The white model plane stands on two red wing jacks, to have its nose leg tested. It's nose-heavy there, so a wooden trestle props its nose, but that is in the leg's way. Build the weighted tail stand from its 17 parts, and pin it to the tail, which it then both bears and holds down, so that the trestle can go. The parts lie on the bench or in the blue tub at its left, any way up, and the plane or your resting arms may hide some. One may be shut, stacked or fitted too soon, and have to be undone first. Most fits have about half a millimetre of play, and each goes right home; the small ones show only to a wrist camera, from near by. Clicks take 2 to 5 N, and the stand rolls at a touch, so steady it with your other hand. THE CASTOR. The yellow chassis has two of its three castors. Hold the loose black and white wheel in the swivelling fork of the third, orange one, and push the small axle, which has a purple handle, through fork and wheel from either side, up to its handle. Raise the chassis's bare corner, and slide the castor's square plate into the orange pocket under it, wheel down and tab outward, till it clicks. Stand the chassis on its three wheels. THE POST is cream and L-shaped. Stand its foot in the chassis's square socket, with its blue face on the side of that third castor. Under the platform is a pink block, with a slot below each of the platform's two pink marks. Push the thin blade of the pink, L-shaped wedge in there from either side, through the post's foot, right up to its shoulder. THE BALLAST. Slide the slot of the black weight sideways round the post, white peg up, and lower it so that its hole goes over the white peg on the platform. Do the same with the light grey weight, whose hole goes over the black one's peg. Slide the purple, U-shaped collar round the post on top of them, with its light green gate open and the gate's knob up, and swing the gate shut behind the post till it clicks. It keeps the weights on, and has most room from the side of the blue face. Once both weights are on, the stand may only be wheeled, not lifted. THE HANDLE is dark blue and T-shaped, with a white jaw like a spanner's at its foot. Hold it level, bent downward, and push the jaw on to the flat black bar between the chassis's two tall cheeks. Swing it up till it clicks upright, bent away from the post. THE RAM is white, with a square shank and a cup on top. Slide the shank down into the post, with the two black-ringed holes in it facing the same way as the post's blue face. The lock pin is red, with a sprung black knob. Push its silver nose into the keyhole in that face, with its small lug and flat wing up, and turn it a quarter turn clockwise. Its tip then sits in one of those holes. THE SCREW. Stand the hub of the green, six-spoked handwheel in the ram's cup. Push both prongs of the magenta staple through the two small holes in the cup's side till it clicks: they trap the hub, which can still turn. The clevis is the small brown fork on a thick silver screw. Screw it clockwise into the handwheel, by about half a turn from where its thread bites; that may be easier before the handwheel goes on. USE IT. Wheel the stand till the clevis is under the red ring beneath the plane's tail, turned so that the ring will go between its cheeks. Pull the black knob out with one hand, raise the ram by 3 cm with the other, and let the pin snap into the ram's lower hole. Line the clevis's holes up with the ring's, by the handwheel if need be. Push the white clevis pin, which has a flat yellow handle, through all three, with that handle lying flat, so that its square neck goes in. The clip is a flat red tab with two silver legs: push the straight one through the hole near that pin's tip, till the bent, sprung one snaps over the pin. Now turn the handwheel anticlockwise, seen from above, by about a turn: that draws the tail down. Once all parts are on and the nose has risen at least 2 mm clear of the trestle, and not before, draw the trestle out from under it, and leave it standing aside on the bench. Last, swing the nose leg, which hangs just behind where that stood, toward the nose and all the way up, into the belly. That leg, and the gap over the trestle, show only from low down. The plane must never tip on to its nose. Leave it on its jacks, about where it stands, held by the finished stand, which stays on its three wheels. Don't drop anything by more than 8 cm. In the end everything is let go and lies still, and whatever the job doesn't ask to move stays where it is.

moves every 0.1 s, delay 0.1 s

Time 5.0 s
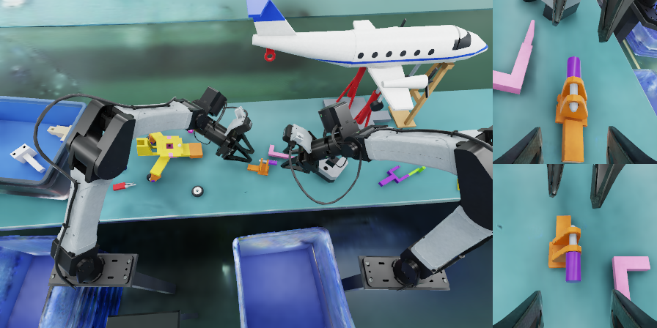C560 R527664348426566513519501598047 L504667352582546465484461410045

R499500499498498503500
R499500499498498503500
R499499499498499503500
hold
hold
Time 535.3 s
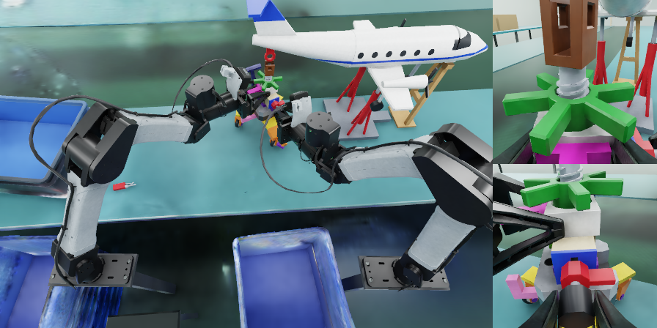C560 R522642377455518588589504545025 L513634391588499547547501412048

R499500500500499500484
R499500500500499500484
R500500500500500500489
R500500500500500500490
R500500500500500500490
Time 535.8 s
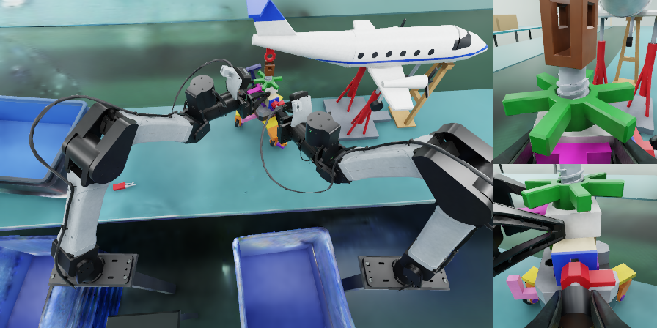C560 R522642377455518588589504545020 L513634391588499547547501412048

hold
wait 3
R499501497500500500509 L497500503500499500509
R499501494 L495500505
R499501494 L496500504
R502502493 L497500504500499500500
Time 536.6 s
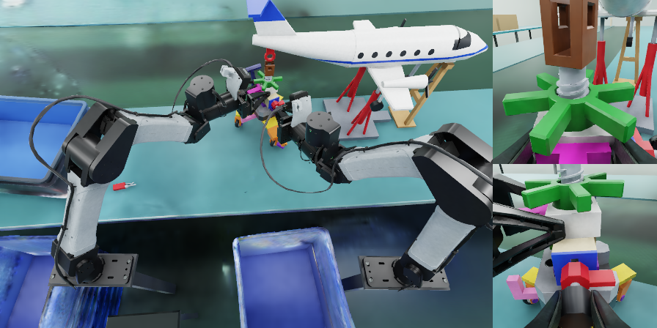C560 R522642377455518588589504545020 L513634391588499547547501412048

R504502492499500500500 L496500505500498500500
R505503490 L495500506
R506503488 L494500507501497500500
R506503488 L493500508501497500500
R505503489 L492500510501496500500
R505503489 L492500510500496500500
R505503489 L492500510500496501500
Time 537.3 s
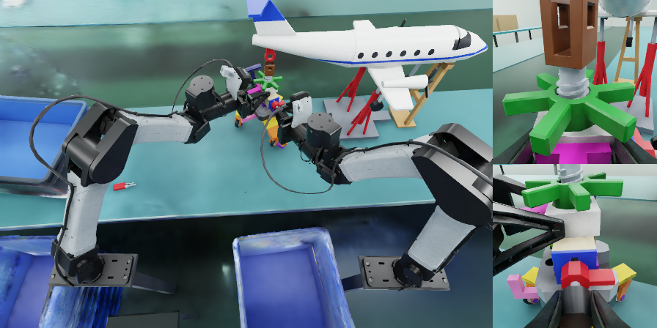C560 R522642377455517588589504545020 L513634391588499547547501412048

R505503489 L493500510500496500500
R505503489 L492499510501496500500
R503503492 L493499510501496500500
R501503495 L492499510500496500500
R500503496 L493500509500496500500
R500503497 L493499509501496500500
